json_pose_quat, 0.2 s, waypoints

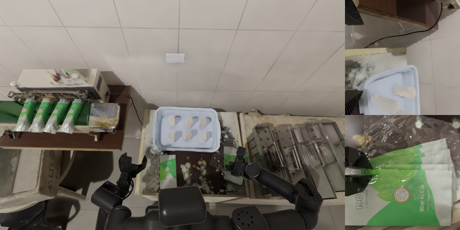R 312 -363 40, 12 -6 -99, -40 -92 1, 9. L 375 235 233, 81 -11 -57, -15 -99 -3, 103. Camera 63 18 1340, 46 0 -89, -1 -100 0
{"right": {"position": [0.312, -0.363, 0.040], "rotation": [0.016, 0.977, -0.201, 0.064], "gripper": 0.009}, "left": {"position": [0.375, 0.235, 0.233], "rotation": [0.021, 0.883, -0.077, 0.462], "gripper": 0.103}}

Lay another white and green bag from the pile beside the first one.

{"right": {"position": [0.286, -0.334, 0.047], "rotation": [0.016, 0.979, -0.191, 0.069], "gripper": 0.000}}
